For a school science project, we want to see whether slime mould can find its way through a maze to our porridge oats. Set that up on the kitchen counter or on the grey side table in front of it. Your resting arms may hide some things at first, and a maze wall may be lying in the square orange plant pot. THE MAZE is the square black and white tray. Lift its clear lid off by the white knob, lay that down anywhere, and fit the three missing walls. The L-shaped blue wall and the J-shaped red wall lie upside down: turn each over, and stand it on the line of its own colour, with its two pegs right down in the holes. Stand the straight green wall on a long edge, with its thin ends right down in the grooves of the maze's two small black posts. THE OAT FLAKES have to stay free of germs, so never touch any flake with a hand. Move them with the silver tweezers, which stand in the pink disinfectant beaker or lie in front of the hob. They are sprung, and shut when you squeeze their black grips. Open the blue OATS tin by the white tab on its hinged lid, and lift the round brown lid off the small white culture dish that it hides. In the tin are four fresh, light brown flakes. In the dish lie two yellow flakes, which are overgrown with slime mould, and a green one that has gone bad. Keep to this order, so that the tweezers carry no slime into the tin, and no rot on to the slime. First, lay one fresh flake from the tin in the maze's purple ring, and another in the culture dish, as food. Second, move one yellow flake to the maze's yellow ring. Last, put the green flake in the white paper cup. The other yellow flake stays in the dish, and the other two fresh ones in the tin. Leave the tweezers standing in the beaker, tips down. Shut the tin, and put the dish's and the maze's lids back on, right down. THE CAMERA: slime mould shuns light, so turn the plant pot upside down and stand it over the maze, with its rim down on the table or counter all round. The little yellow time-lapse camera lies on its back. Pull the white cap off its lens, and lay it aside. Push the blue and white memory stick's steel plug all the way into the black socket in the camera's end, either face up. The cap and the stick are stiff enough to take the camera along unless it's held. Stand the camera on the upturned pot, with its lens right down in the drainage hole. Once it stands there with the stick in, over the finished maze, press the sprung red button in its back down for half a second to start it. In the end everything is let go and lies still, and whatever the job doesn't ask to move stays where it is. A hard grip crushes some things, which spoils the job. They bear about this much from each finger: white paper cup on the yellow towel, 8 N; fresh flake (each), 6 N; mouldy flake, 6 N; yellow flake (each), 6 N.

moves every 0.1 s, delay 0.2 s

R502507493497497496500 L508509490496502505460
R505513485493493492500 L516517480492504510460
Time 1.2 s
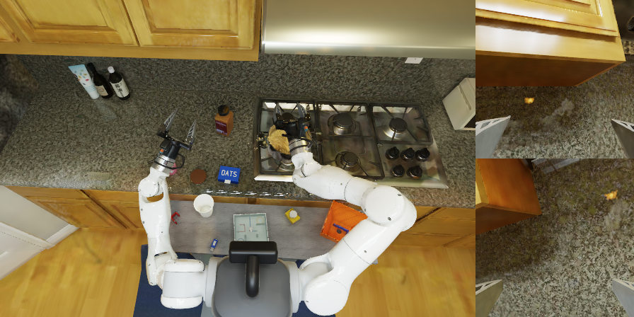C559 R548706442482482597594525522084e602674318 L447709431542454578591512459084e427774296

R508511487494495493500 L513514481494504509470
R509510487495495493500e520505478 L514514481494504510490
R506515484493493491500e521505474 L517519478491504512500
R509511487494496495500 L514513482493503509500
R507509487495495494500 L514514481494504509500
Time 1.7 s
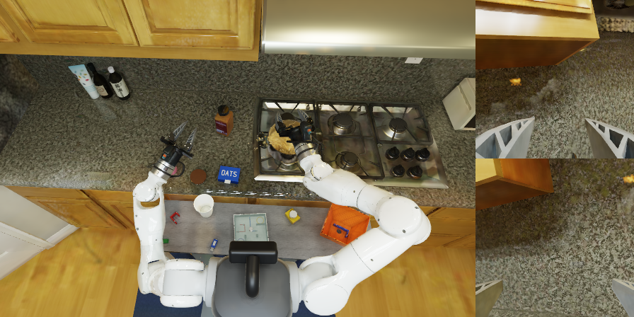C559 R549711436470494595594515530084e608674310 L453717423552470580585520452041e421772289

R505514484493493491500 L517519478492505512500
R508511488494495493500 L513514482493503510500
R507510487494495494500 L514514481493503509500
R507514484493493492500 L517519477492505511500
R507510487495495493500 L514514482494504509500
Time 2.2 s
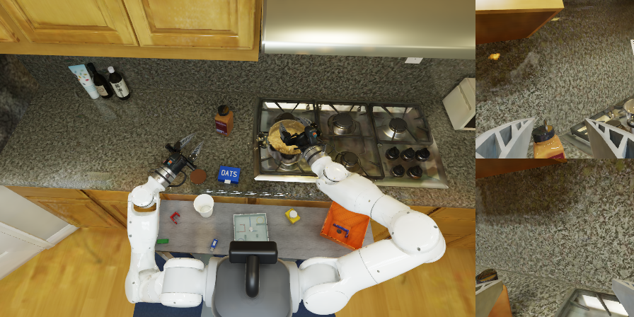C559 R551718428460511591591507540084e614673298 L461725412561492579577528443041e412767281

R508510488495496493500 L513514482493503510500
R507514484493493491500 L517519478491504512500
R507511488494495493500 L514513481494504509500
R509509489495496493500 L514515481494504509500
R507513484493493491500 L516519478492504512500
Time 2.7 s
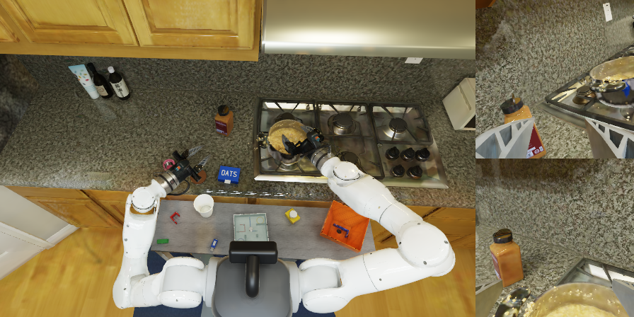C559 R553724421453526584587500549084e615671292 L468733403566512574568533434041e407761277

R507510488495495493500 L514514482494504510500
R508509490495495493500 L514514481493504509500
R508514485493493491500 L516519477491504511500
R509510489495496492500 L515514481494504509500
R508510489495496493500 L515515481494505509500
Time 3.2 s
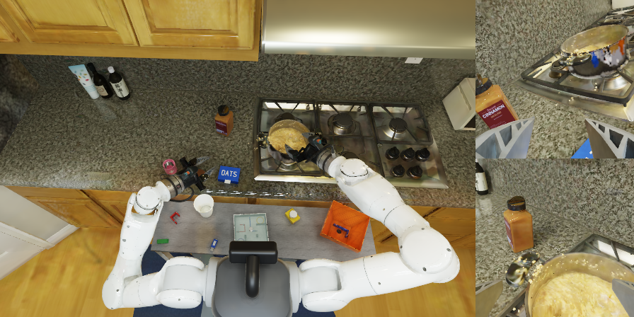C559 R556731413448543574580494560084e613668288 L475742392566535566556534425041e400753277

R507514484493493491500 L517519477491505511500
R507511489494495493500 L515514481493504509500
R508510489495495492500 L515514481494504510500
R508514485493493491500 L517518477492505512500e484460513
R507511488494495493500 L514514481494505509500e486461511
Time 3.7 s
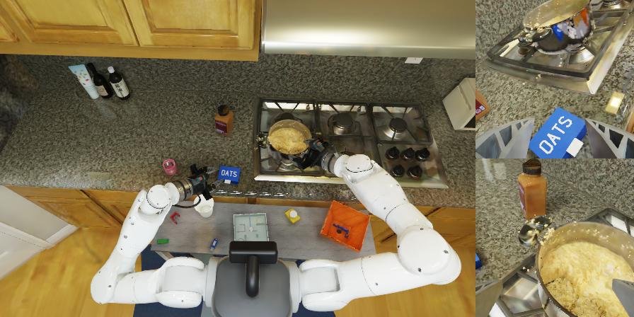C559 R558737406447557563572491569084e610664287 L482750383563553556546533417041e395742281

R508511489495495492500 L511516483493504510500
R508515484493493491500 L515519478491504512500
R507512488494495493500 L512515482494503510500
R507512489494495492500 L515515481494504509500
R508515484493493491500 L518518477491505511500e500462527
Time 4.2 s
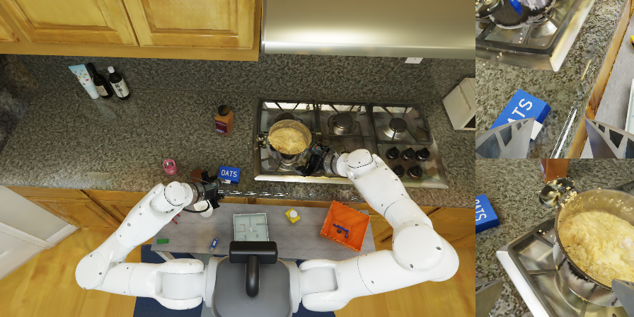C559 R561743399449569551563490577084e606661288 L489757374556570545535529411041e390727289

R506510488495495493500 L513517480493505510500
R506511488494495493500 L511522477491504514500e506435528
R507514484492493491500 L513526472489504517500e514418536
R506511489494495492500 L509525475489503516500e517423533
R506510489495495492500 L504531473488503521500e527412538
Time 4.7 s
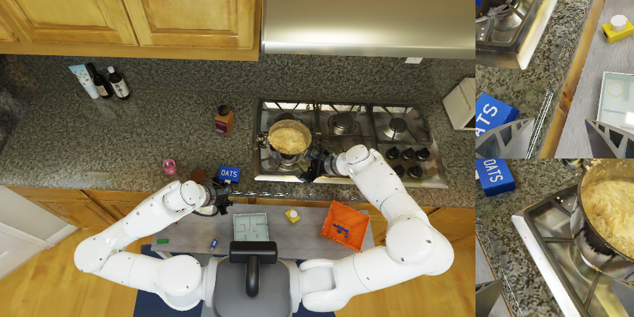C559 R564750391455582535552492585084e601657292 L499762364553578532524523406041e393712301

R507514484493493491500 L501535472487503524500e539408542
R505511487494494493500 L495531480490501522500e538421532
R505510489495495493500 L494526485493501520500e542438528
R506511488495494492500 L502519486494502514500
R505511488494494493500 L509515485494503510500
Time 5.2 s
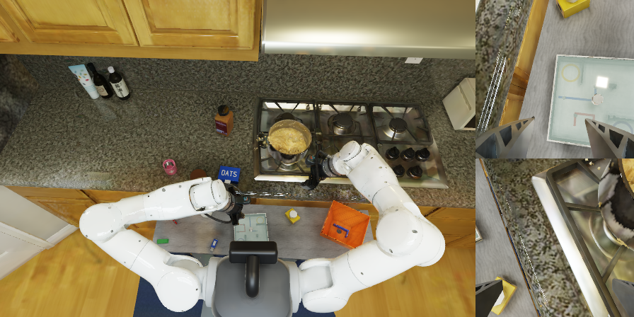C559 R567755384463590523542494591084e596655296 L504773352532594515513511402041e405688316

R502506493497497496500 L506508493497502505500
R502505495498498497500 L505506494498502504500e522478505
R503506493497497496500 L505507493497502505500e527474504
R503506493497497496500 L503508493497502506500
R502504496498498497500 L503506495497501504500
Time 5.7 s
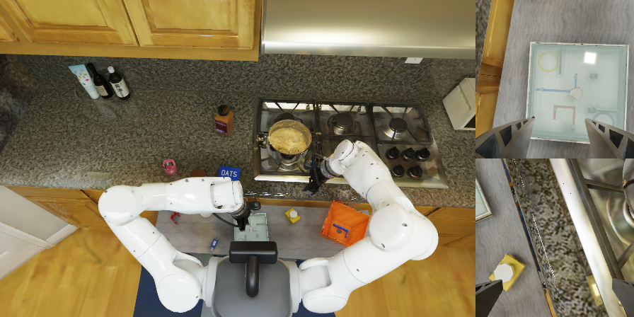C559 R569759380470594514535497594084e593654298 L508778346521597506507505400041e419675323

R501504496498498498500 L504504495498501503500e521482500
R501503496498498498500 L504504495498501502500e523478497
R502503497498498497500 L501504498499500503500
R502503497498498497500 L501504497498500503500
R501503497 L502503497499501503500e521485497
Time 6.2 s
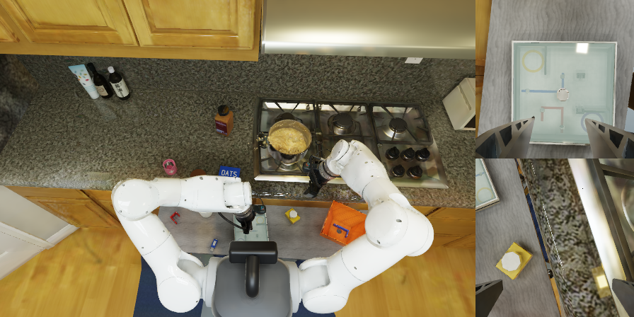C559 R569761378473596510532499595084e591653300 L510781343517599502505501400041e429668324

R501501499 L502502498e516486495
L498501502
hold
hold
hold
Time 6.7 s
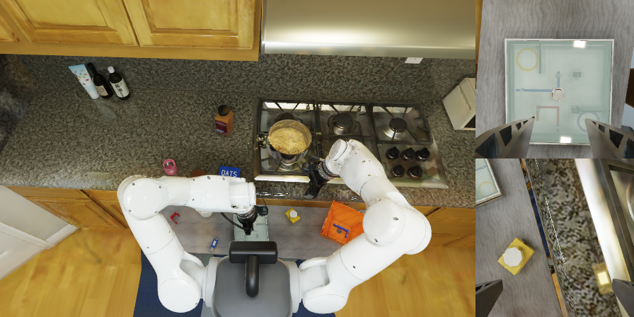C559 R570762377475596508531500595084e590653301 L510782342514599501505500400041e436664324

L502515500500500500494
L503527500500500500494
L501530496
L500525496e518500507
L500516497e517494501
L497512500
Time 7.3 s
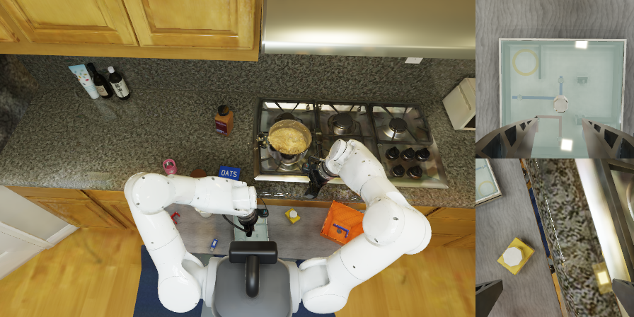C559 R570762377475597508531500595084e590653301 L512792342515599501505500400036e440666328

L500512500
L501512499
L500507499
L500506500
L501507500e508499501
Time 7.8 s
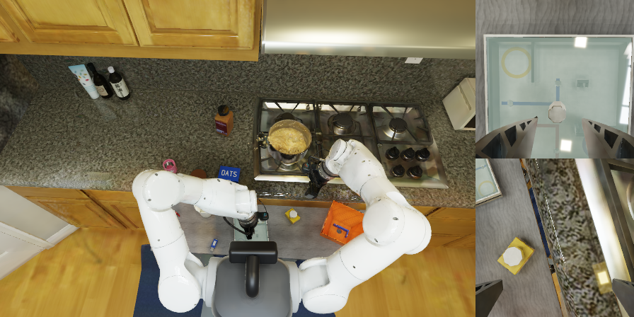C559 R570762377475597508531500595084e590653301 L512797342514599501504500400036e444666330

L501508500e509499502
L500508501
L500508501
L500505499
hold
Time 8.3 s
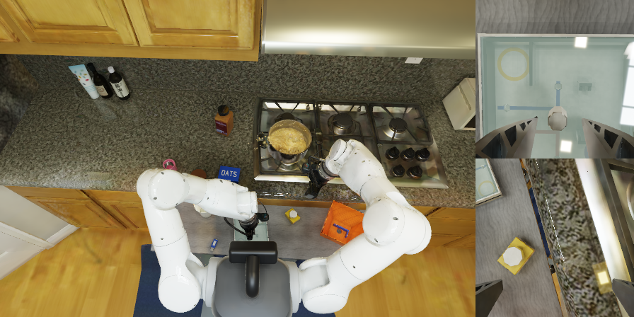C559 R570762377475597508531500595084e590653301 L512800342514599501505500400036e447667331

hold
hold
R500500500500500500477 L500500500500501500465
R500500500500500500477 L500500500499501500465
R500500500500500500487 L500500500499500500479
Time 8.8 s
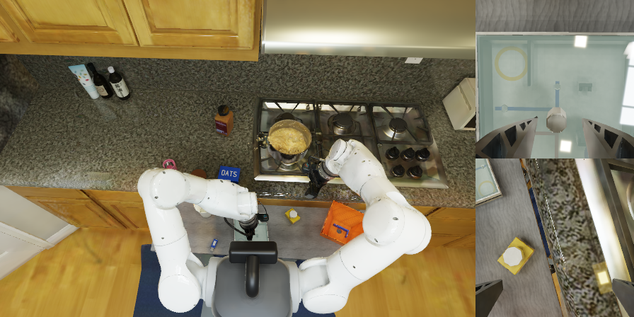C559 R570762377475597508531500595079e590653301 L512801342514599501504500400029e447667332

L500501500500500500486
L499501500500500500486
L499500499500500500486
hold
R485500500496502502500 L500495499
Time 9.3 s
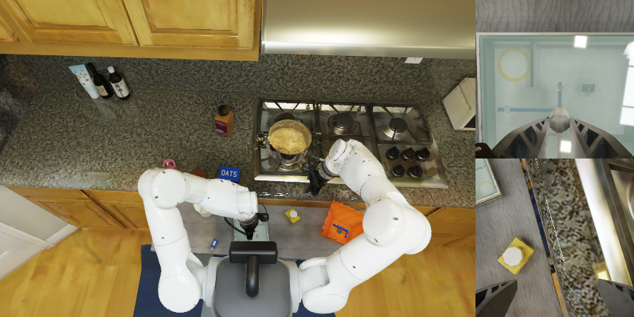C559 R570762377475597508531500595061e590653301 L513801342514599501504500400016e447667332

R469500500492503505500 L500490500
R461499502491503507500 L501486501
R478499502495502504500 L501491501
R478499502495502503500 L501491501
R469499501492504505500 L501489501
R462499502491504506500 L502486502
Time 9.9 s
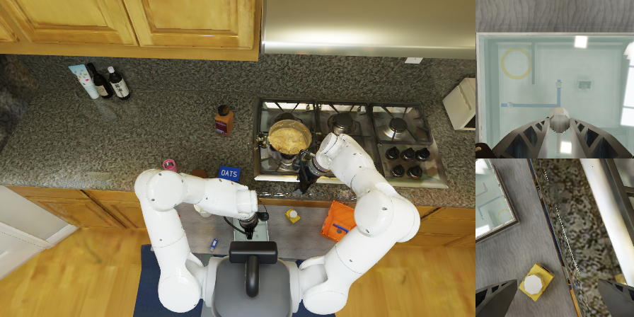C559 R557762377468595498535514593061e586655308 L512797342514599500504500400016e446665330

R478500502495502504500 L502490501
R477499502495502504500 L491485501500499499490e489489485
R469499501493504506500 L480478500500498498490e477485475
R462499501491504506500 L475474503502498498490
R478500501495502503500 L485484501
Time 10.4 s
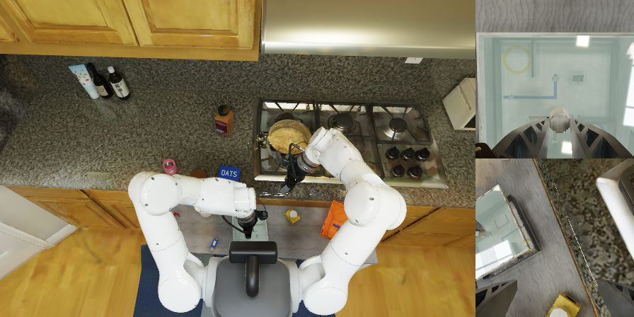C559 R541761377458590488540530587061e582658316 L508790341515599500505499400016e441662324

R477499502495502504500 L485484501501498499490
R469498502492504506500 L479479500500498498490
R462499502491504506500 L475474501501497498490
R477500502495502503500 L485484501e489492476
R477500501495502504500 L485485501e491492474
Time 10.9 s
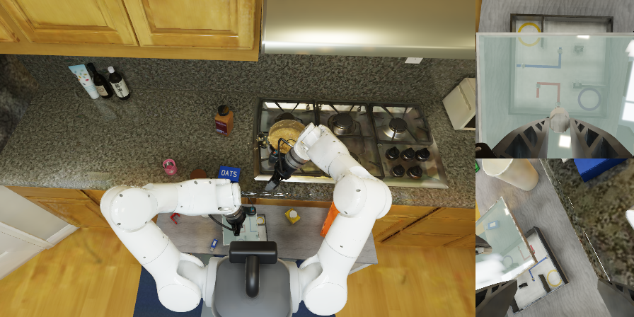C559 R528761377450584480542544580061e578662323 L499781341517599501508499400016e429659313

R469498501492504506500 L477481500501499499490
R462499501491504507500 L473476502501497498490
R477500502495503504500 L484485501
R477500501495503504500 L483487501e491498475
R469498501492504505500 L475484498500500499490e487501468
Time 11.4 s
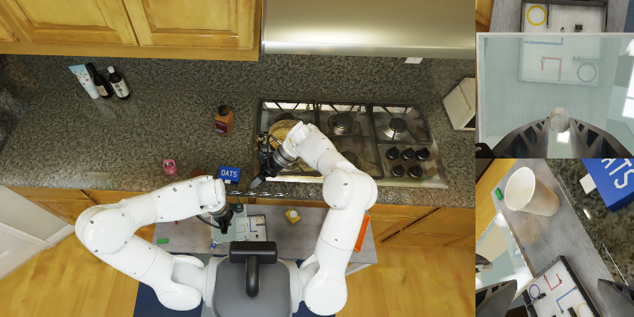C559 R514760378442577473542557571061e574668330 L489772341519598502510500401016e419658299

R462499500491504506500 L470480501
R477500501495502504500 L483488502
R493500501 L482491502501500498490
L472491499501502498490
L468490499
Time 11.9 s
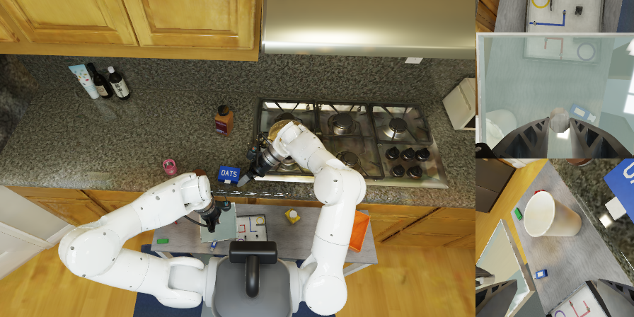C559 R501760378435569468541567562061e570673335 L478766340519598501510499401016e412660287

L467495498501502499490
L466501498501504499490
L467503497501504499490
L471512497501505500490
L473520497500507500490
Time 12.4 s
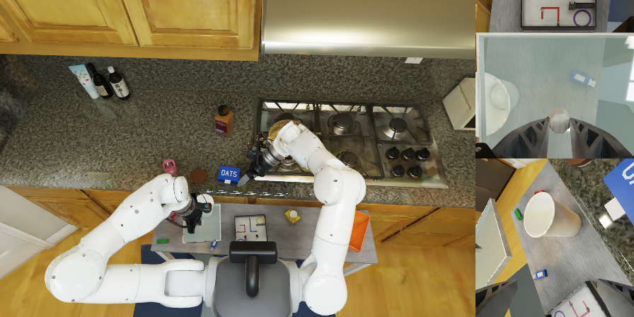C559 R501760378435569468541567562061e570673335 L461765338520598501503500400016e405666275

L477523495499508500490
L484527496500508501490
L490532497500508502490
L494534494499509501490
L496535494500509501490
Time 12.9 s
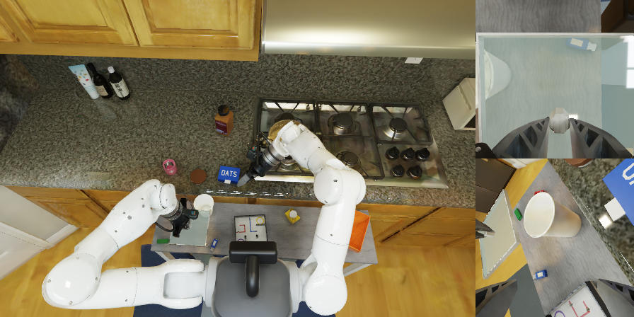C559 R501760378435569468541567562061e570673335 L448778337517598499488501401016e402671274

L498536495500509501490
L500534495499509501490
L501520497499505501490
L502516499500503500490e500502513
L501518501
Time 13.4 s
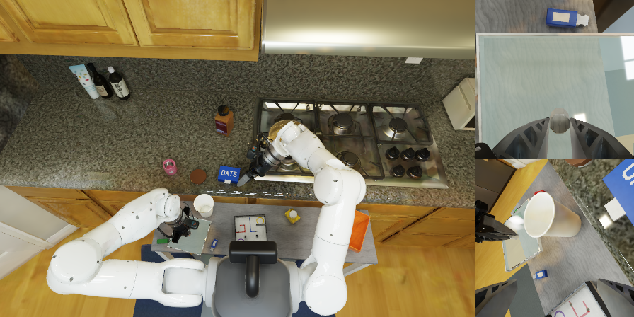C559 R501760378435569468541567562061e570673335 L446794334514599495474499404016e399674282

L500518498500502500490
L500515499
L500512500500501500490
L500509502
L500507503500501500490
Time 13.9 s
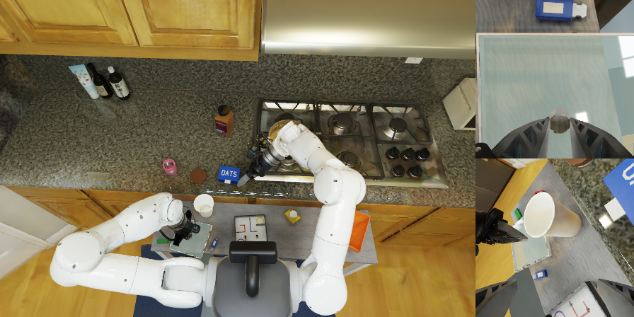C559 R501760378435569468541567562061e570673335 L446801334514599495470500404016e398676287

L500507503
L500506502
L501505502
Re505502500 L500505503
Re505502500 L500503503
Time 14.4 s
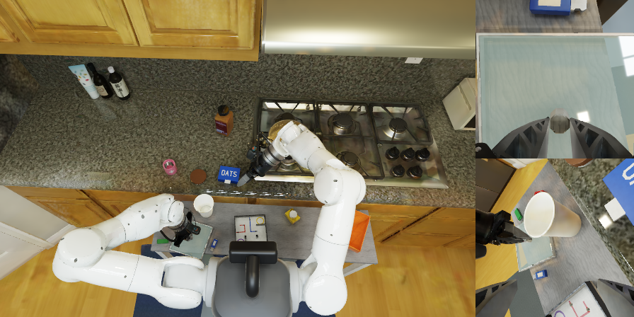C559 R501760378435569468541567562061e570673335 L446805334514599495469499405016e398678289

L500501503
L500500503
L500500503
L500500503
L500500503
L500500502
hold
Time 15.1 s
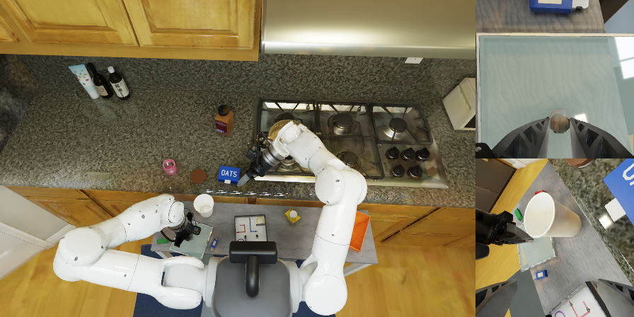C559 R501760378435569468540567562061e571673335 L446806334514599495469499405016e397679290

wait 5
R500500500500500500469 L500500500500501501530
R500500500500500500469 L500500500500501501530
R500500500500500500481 L501500499500500500524
L500500498500500500505
hold
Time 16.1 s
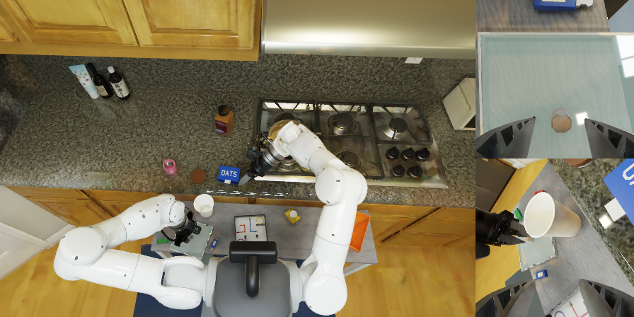C559 R501760378435569468540567562032e571673335 L446806335513599496469500405042e397679290

hold
hold
L500485500
L500470501
L499477503
L485491500501497498500
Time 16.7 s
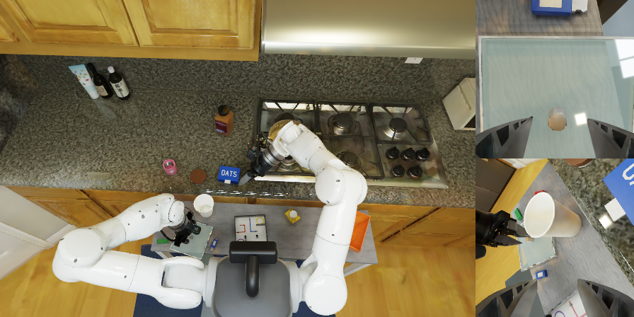C559 R501760378435569468540567562031e571673335 L446802334514599495469499405045e398677288

L471498495499493496500
L463498497499490496500
L462498497500490496500
L461498497500490496500e510486486
L462498496499490496500e509488491
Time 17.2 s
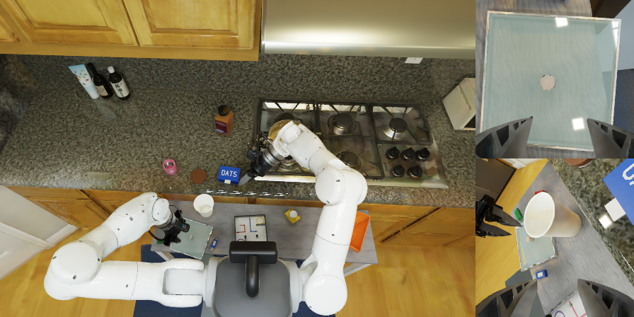C559 R501760378435569468540567562031e571673335 L436797333519598496476501403045e400672278

L461498496499490496500
L462498496500490496500
L464499496500490496500
L477499497499494498500
L481499498499495498500e501498504
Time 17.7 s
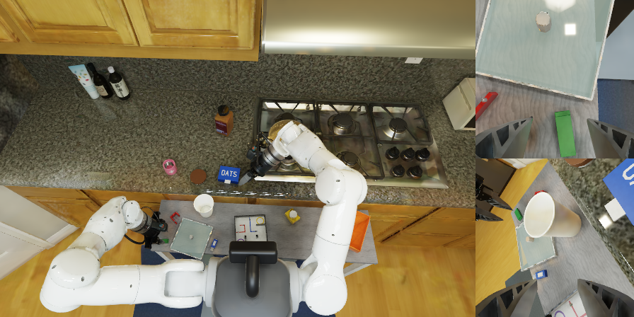C559 R501760378435569468540567562031e571673335 L419796332528596499492501400045e403669273

L484499498500496497500e501498505
L480500497499495499500
L485500498499496499500
L488500498500497498500
L491501498
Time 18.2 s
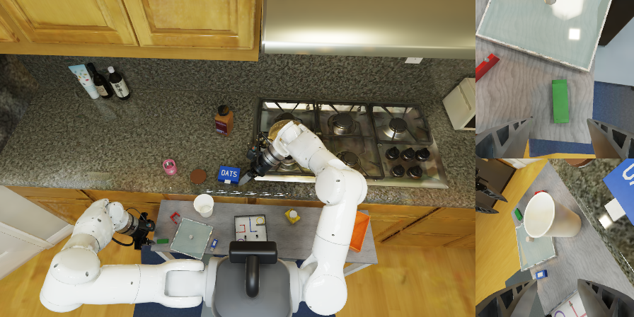C559 R501760378435569468540567562031e571673335 L410795331531595501500501400045e403668274

L491501498500498499500
L493500499500498499500
L492500499500497499500
L493500499
L496500499
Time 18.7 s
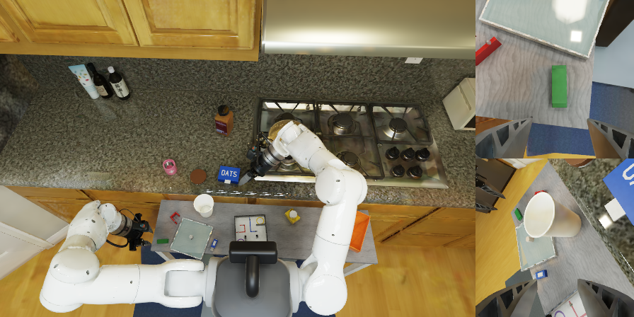C559 R501760378435569468540567562031e571673335 L405795330533594502504501400045e403669274

hold
hold
hold
L505511500499500499494
L509519499499500499494
L510519499
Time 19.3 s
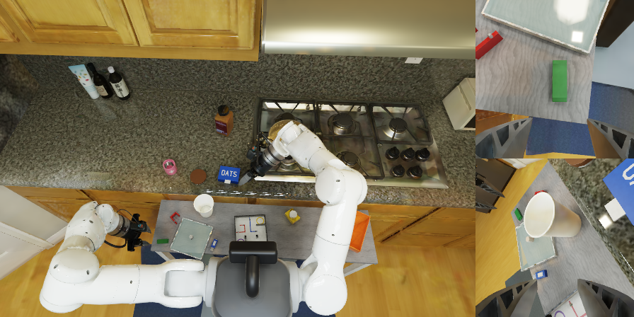C559 R501760378435569468540567562031e571673335 L404796330534594502505500400044e402670274

L508515499
L506514499
L505512499
L503507499
L503505499e501499505
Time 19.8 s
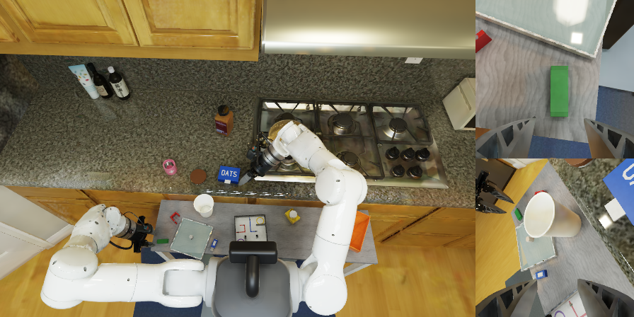C559 R501760378435569468540567562031e571673335 L408804330534594502505500400039e399674276

L502507500e500499506
L503507499
L503507500
L503508500
L502505500
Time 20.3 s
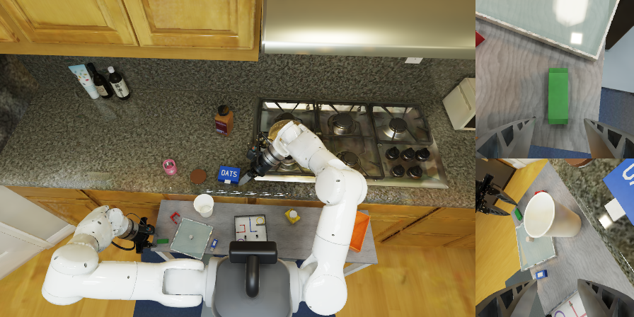C559 R501760378435569468540567562031e571673335 L409807330535594502505500400039e399675278

L501502500
hold
hold
L500500500500500500461
L501500500500500500461
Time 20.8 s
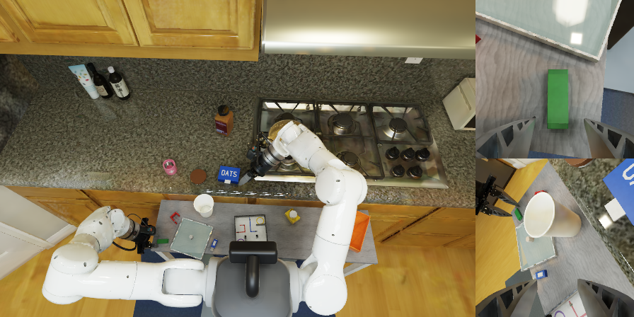C559 R501760378435569468540567562031e571673335 L409808330535594501505500400039e398676278

L501500500500500500476
L500500500500500500484
L500500500500500500484
L500500500500500500484
L500493500
L500485500
L499480500
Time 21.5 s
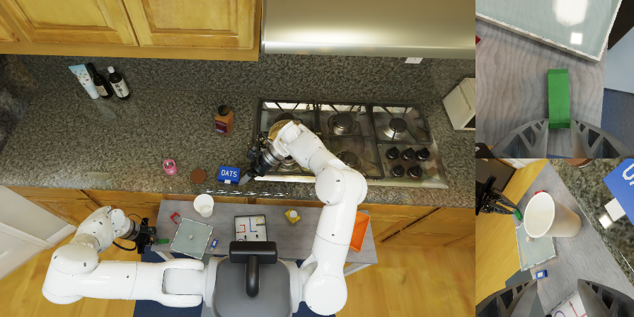C559 R501760378435569468540567562031e571673335 L410808330535594501505500400017e399675278

L500480500
L510478507504504500490
L519476513507508500490
L524475515508509500490e515482494
L524475515508509499490e515483494
